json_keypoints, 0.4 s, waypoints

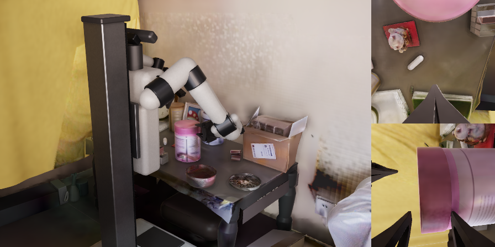R 447 61 175, 9 98 -16, 1 -16 -99, 45. L 452 265 250, 1 0 -100, -100 0 -1, 0. Camera -1063 -1122 905, 72 60 -34, 64 -77 0
{"right": {"points": [436.1, -57.4, 193.9, 446.4, 65.8, 206.8, 447.3, 55.5, 143.1]}, "left": {"points": [450.9, 265.3, 370.1, 442.5, 265.1, 249.9, 462.5, 265.1, 250.2]}}

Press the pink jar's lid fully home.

{"right": {"points": [435.9, -63.1, 192.6, 446.1, 60.2, 207.7, 447.1, 49.8, 140.9]}, "left": {"points": [450.8, 208.3, 360.3, 443.0, 208.0, 240.1, 463.0, 208.0, 240.5]}}
